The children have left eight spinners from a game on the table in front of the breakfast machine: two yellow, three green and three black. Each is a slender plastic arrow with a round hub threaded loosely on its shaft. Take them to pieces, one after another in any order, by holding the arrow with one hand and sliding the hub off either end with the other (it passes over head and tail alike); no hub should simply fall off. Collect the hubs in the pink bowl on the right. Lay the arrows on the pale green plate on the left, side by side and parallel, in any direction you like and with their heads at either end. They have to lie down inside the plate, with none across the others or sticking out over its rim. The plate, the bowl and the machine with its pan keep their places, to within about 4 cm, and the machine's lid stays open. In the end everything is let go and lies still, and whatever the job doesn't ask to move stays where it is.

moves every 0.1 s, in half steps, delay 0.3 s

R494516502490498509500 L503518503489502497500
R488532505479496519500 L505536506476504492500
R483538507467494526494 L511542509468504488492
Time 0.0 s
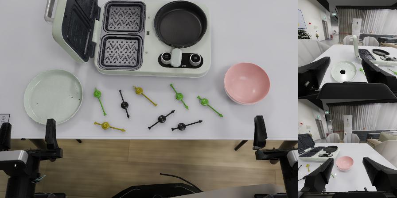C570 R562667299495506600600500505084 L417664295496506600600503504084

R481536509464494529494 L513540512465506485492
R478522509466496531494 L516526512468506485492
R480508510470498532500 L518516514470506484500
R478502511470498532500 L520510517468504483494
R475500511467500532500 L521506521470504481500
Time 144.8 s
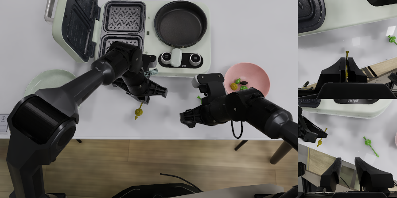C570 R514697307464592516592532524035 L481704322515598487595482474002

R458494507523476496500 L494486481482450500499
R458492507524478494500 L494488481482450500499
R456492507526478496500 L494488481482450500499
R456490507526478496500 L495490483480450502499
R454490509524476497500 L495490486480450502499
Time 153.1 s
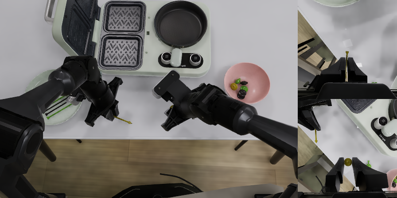C570 R503697314473592527567498574020 L458705310519596477545512589002

R569494527489500491500 L417496518497460518499
R568494525489500491500 L417496515497460518499
R569496524488500489500 L417496512497462518499
R570496521486500491500 L417494512496462520499
R571500517486500491500 L416494513496462520499
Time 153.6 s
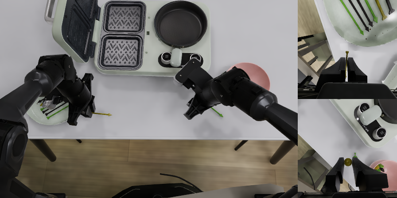C570 R520696321481596522567496574020 L440704313512598482514516598002

R571504514486500491500 L417492518497462518499
R572508511485500489500 L418492522497462518499
R572510509484500491500 L418494525497462518499
R573512507482498489500 L420498531497462518499
R576512507482498489500 L421500535497462518499
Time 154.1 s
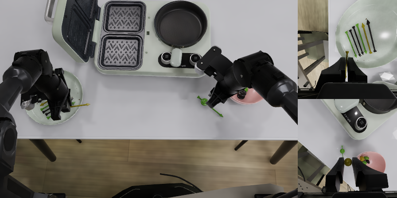C570 R534694326488597519567494574020 L425702317506599485488516598002

R578514506482498489500 L427504541499462520499
R572514503482498489500 L435506541499464517499
R552514499485498492500 L453508528498474513499
R539526495486498494500 L465518518498478510499
R529534493488498495500 L474526513498482510499
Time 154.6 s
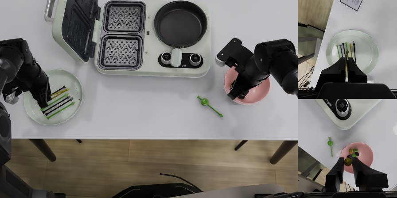C570 R549694330494599514567494574020 L411701325500599488461511591002

R527538492486498496500 L478528511498484510499
R523536493487498498500 L479526516502488509499
R516528491490498498500 L482516513504494507499
R509526489492500499500 L485512510504498507499
R505528488492500499500 L488512508502500506499
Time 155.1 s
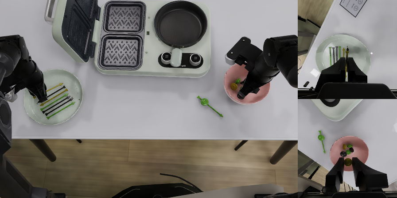C570 R556697332498599510566493574020 L406705328497599486447511584002

R505532488490500501500 L491516505
R505534488490500501500 L491518502
R503534489492500499500 L491518502
R502530487492500499500 L492516499
R502522487492500499500 L492512499
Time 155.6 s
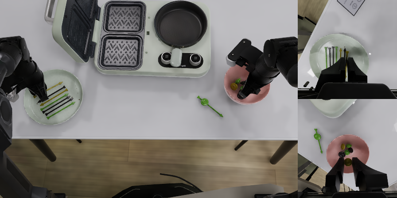C570 R557700332499600510566493575020 L405708330496599488445508583002

R501518486491500502500 L492508499
R501516486491500502514 L492506499
R501514486491500502513 L492504499
R501514486491500502508 L494504500
R499512487493500501500 L497502500
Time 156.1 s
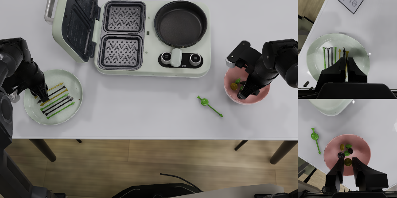C570 R557702332500600510566493575022 L405709330496599488445508583002

R499508490493500501500
R499504493
R499502496 L500500500500500500514
L500500500500500500510
L500500500500500500505
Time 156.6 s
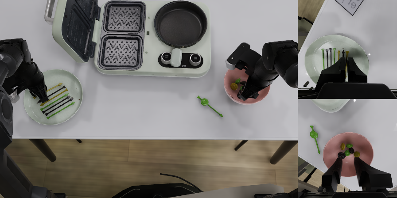C570 R558704331499600507566495575031 L404710330494599488445507583002

hold
hold
hold
hold
hold
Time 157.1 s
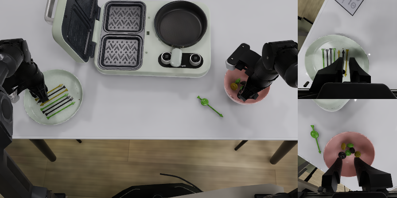C570 R558704331499600506566496575031 L404710330494599488445507583012

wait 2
R496472498 L501480499499506499500
R492448497 L504462499500514497500
R468444488499500499500 L510454494501528492500
R447450483499502496500 L515452492502540487500
R429470475496502493500 L522460489504548483500
R428484473498502491500 L526468485504550483500
R428490473496502490500 L531478478504550483500
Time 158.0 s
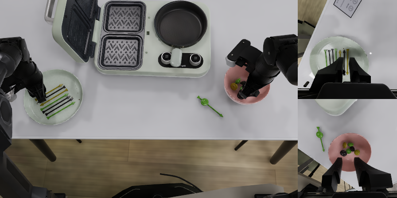C570 R554697330499600505565497576031 L404706329495599488455509589012

R428492473496502490500 L533484476504548483500
R434498465496502490500 L535488479507550483500
R442504455496502490500 L536490484508550482500
R461512441495502488506 L538490488509550484500
R480520432495502488506 L537492491511546485500
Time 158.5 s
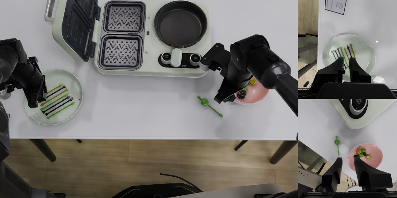C570 R539695324503600502566496575031 L408702325501599490485510598012

R496516445495500488500 L530492495511534488500
R497522473499500490500 L531494496511534488500
R493526495499500490500 L533494498511536488500
R497526503499500493500 L530494500510530491500
R498522513499498493500 L525494502510526491500
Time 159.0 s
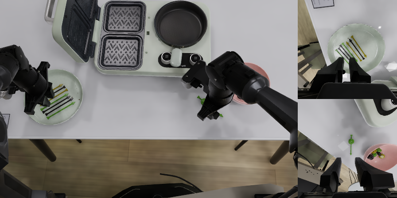C570 R531697314509600498566496575036 L413702321507599492516507598012

R499514523500498494500 L521494503509518492500
R498508525503498495500 L521494503509516492500
R501506523503498495500 L520494504507514493500
R504506520500498494500 L521494506507514493500
R504504520500498494500 L519494507507512493500
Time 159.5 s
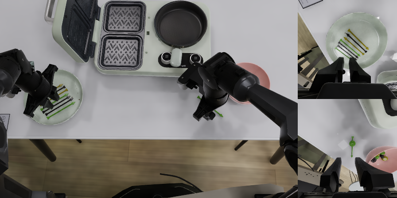C570 R529701315511599496566496575036 L416702319511599494535502594012

R507504520500498494500 L518494505507512493500
R509502513499498493500 L517494507507510493500
R511500506499496493500 L514496506506506495500
R513498502500496494500 L514496506506502495500
R513498499500496494500 L512496508504500496500
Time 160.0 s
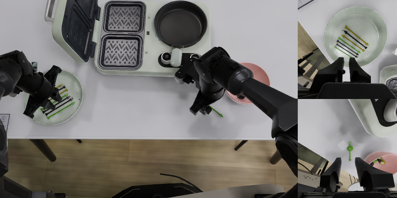C570 R528702319512599496567495574037 L418701319512599495542500591012

R513498499500498494500 L512494508504500496500
R513498499 L511494509504500496500
R510498499 L509496508
R507498499 L507496507
R503500497 L502498506
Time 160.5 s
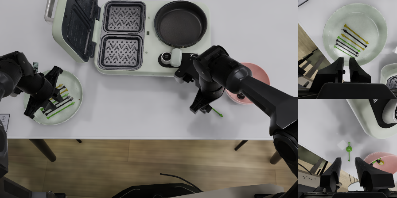C570 R529703320513599496566494575037 L419701319514599496543498590012

R503500497 L501498504
L500498503
hold
R497502503500486500500
R492506509499472499500
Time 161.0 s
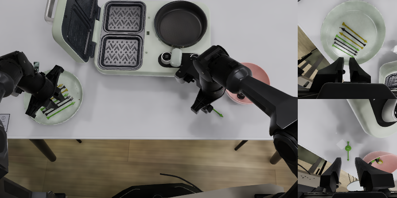C570 R529703320515599496565493575037 L420701319515599496544497590012

R489510515499460499500
R486514518499456499500
R485516519499454499500
R483518520500452500500
R483526520503460500500
R483534517503466500500
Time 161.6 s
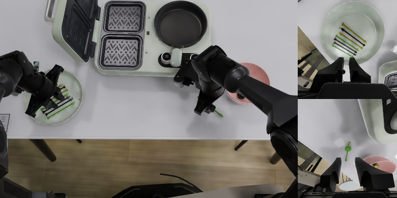C570 R530704321517599496550495586037 L420701320514599497544497590012

R486538515503480500500
R491542508501488501500
R493532504501494501500
R493522504501494501500
R493512504
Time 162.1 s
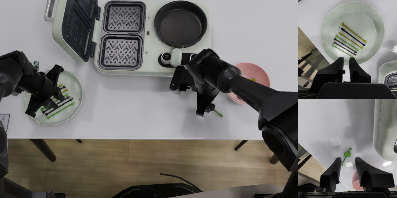C570 R528710323518598500530495595037 L420701320514599497544497590012

R493508504
R494506502
R494506502
R494506502
R494504502501496501495
